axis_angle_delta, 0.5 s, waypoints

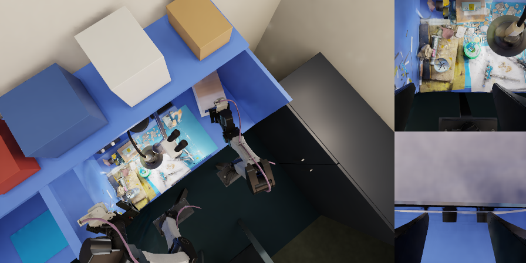R 337 -329 93, 80 -25 -55, -29 -96 1, 66. L 206 282 399, 77 -1 -64, 0 -100 1, 87. Camera 167 -63 1139, 13 -10 -99, -59 -81 0

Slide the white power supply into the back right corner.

right position: 3.3 -3.2 0.1; gripper: 6.6
left position: 0.1 0.0 -0.1; rotation: -0.18 0.85 -0.49 0.3
